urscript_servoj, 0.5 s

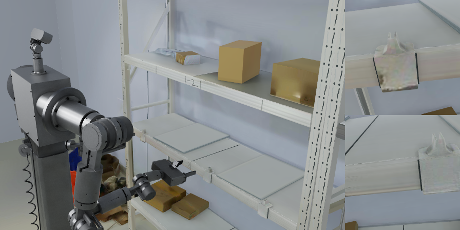R joints 80 -91 -71 -108 16 16 -12, 568 -381 46, 99 5 -13, 3 -99 -15, 96. L joints 87 96 -55 -84 87 53 -71, 566 210 50, 100 -1 -9, -2 -99 -13, 96. Torso joints 68. Base. Camera -501 -1736 961, 55 76 -34, 81 -59 0
servoj([1.4017, -1.5880, -1.2350, -1.8801, 0.2711, 0.2855, -0.2041]) # right
rq_move(0) # right
servoj([1.5180, 1.6756, -0.9649, -1.4687, 1.5112, 0.9217, -1.2441]) # left
rq_move(0) # left
set_torso([0.068])
set_base([0.000, 0.000, 0.0000])

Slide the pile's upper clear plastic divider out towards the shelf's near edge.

servoj([1.4310, -1.6340, -1.2382, -1.8365, 0.3744, 0.2861, -0.2587]) # right
servoj([1.4857, 1.6609, -0.9290, -1.4241, 1.5149, 0.9525, -1.1823]) # left
rq_move(1) # left
set_base([0.000, 0.000, -0.0001])
